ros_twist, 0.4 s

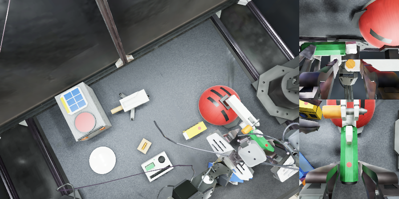R -100 -250 101, 50 10 -86, 13 -99 -3, 31. L -25 -185 140, 10 -83 -55, 99 12 0, 36. Camera 131 52 753, 15 -8 -99, -51 -86 0

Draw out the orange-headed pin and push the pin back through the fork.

right_twist: {linear: {x: 0.006, y: 0.001, z: 0.014}, angular: {x: -0.02, y: 0.00, z: -0.03}}
right_gripper: {position: 0.000}
left_twist: {linear: {x: 0.005, y: -0.023, z: 0.002}, angular: {x: 0.00, y: 0.00, z: 0.00}}
left_gripper: {position: 0.036}
